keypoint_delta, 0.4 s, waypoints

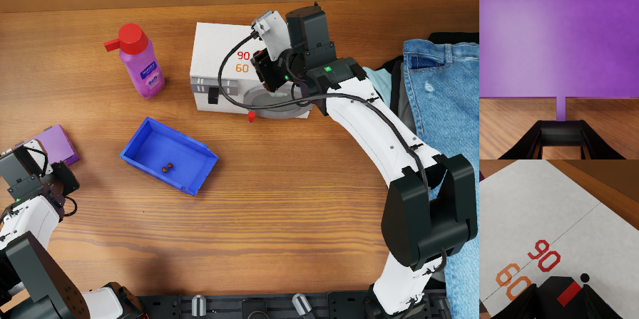R 41 708 462, -49 66 57, 76 0 65, 30. L -409 854 252, -31 82 48, 84 0 54, 24. Camera 894, 0 95 33, 100 0 0

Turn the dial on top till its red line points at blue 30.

R500500500505500505495500495 L501503498495502494506502501
